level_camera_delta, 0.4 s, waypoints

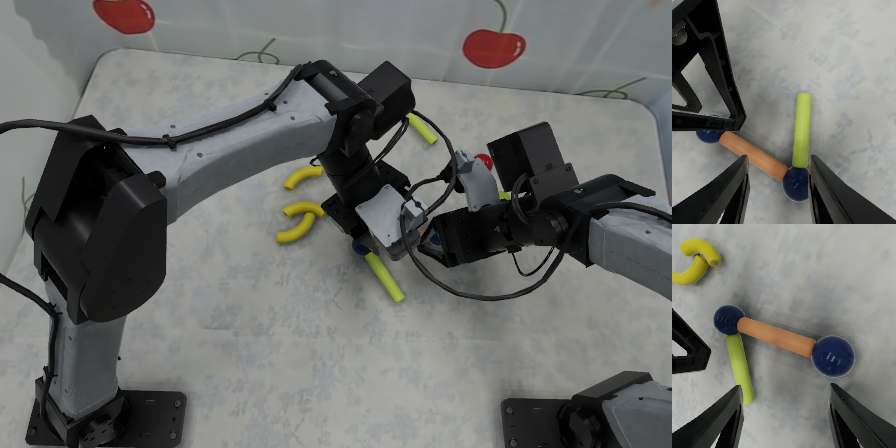R 141 624 248, -49 85 18, 83 40 39, 59. L 63 602 244, 39 85 -34, -79 12 -60, 43. Camera 696, -1 92 40, 100 1 0

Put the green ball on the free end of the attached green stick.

R597492568526529465501 L498515480506513522499
